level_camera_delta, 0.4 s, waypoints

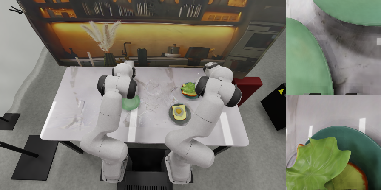R 447 1116 775, -59 80 13, 80 59 3, 8. L -141 1160 756, -2 85 -53, 1 53 85, 22. Camera 1183, -2 85 53, 100 2 0

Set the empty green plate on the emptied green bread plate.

R502500501500500500498 L501497492500500500501
